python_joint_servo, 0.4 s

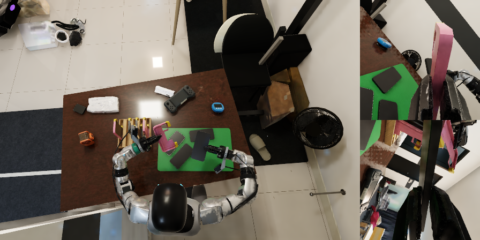R joints -40 -69 31 23 -83 -54 -60, 286 -153 175, 32 94 -13, -31 24 92, 8. L joints -37 39 14 2 -81 65 -31, 328 83 239, 45 -89 11, -67 -25 70, 10. Camera 73 -29 1151, 35 1 -94, 0 -100 -1
right.servo_j([-0.690, -1.203, 0.534, 0.406, -1.447, -0.934, -1.042])
right.gripper.move(0.008)
left.servo_j([-0.649, 0.681, 0.249, 0.043, -1.422, 1.126, -0.534])
left.gripper.move(0.010)

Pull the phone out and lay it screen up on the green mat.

right.servo_j([-0.515, -1.246, 0.447, 0.340, -1.209, -0.886, -0.815])
right.gripper.move(0.000)
left.servo_j([-0.502, 0.605, 0.394, -0.200, -1.377, 0.944, -0.340])
left.gripper.move(0.000)
